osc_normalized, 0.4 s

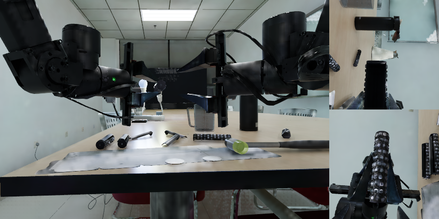R 383 -44 141, 52 86 0, 3 -3 -100, 42. L 443 15 140, 68 -73 -4, 1 -5 100, 20. Camera -46 -13 97, 100 2 -2, 2 -100 -1

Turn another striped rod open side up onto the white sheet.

[0.011, -0.202, -0.068, -0.205, -0.295, 0.243, 0.06, -0.091, 0.015, -0.099, 0.435, 0.087, 0.026, 1.00]
